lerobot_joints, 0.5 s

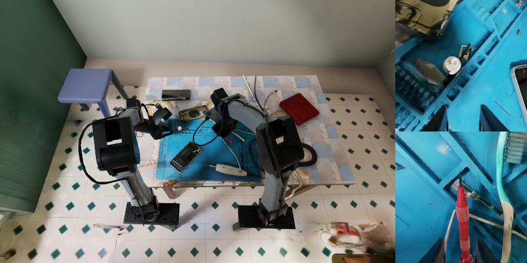R joints 26 112 80 -54 1 -23, 340 -61 53, 7 1 -100, 75 -66 5, 26. L joints 14 107 60 -37 44 55, 348 185 50, 24 -65 -72, -74 -60 31, 28. Camera -92 36 865, 47 2 -88, 3 -100 -1
{"right_j1.pos": 25.7, "right_j2.pos": 112.2, "right_j3.pos": 80.0, "right_j4.pos": -53.9, "right_j5.pos": 1.1, "right_j6.pos": -22.9, "right_grip.pos": 26, "left_j1.pos": 13.8, "left_j2.pos": 106.8, "left_j3.pos": 60.4, "left_j4.pos": -37.4, "left_j5.pos": 44.0, "left_j6.pos": 55.3, "left_grip.pos": 29}

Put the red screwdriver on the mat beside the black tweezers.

{"right_j1.pos": 26.4, "right_j2.pos": 113.0, "right_j3.pos": 80.6, "right_j4.pos": -55.2, "right_j5.pos": 0.1, "right_j6.pos": -23.8, "right_grip.pos": 27, "left_j1.pos": 14.2, "left_j2.pos": 132.8, "left_j3.pos": 91.1, "left_j4.pos": -71.1, "left_j5.pos": 56.9, "left_j6.pos": 117.1, "left_grip.pos": 28}
